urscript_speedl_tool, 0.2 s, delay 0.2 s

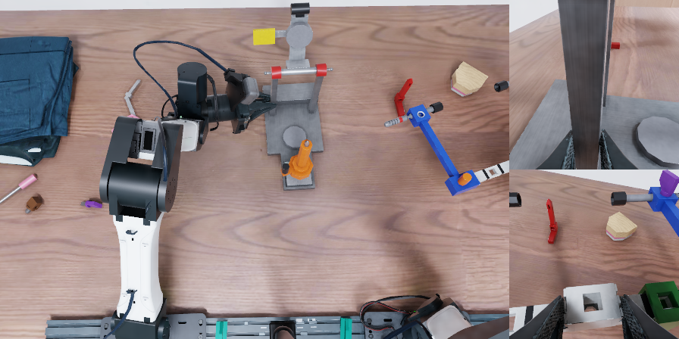R 466 681 256, -14 48 87, 97 -10 21, 35. L 32 827 448, 96 19 22, 23 0 -97, 15. Camera 891, 0 94 33, 100 0 0

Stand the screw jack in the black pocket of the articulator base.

speedl(in_tool([0.000, 0.000, 0.000, 0.00, 0.00, 0.00]), a=5) # right
rq_move(255) # right
speedl(in_tool([-0.007, 0.004, -0.037, 0.05, 0.01, -0.01]), a=5) # left
rq_move(255) # left
